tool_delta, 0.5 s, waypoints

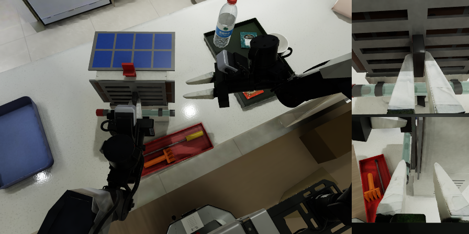R 35 503 285, -97 26 0, 0 0 100, 30. L -107 519 247, 1 17 99, 100 0 -1, 12. Camera 717, 0 93 38, 100 0 0

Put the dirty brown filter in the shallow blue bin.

R498500533500500500501 L513502497501499500488
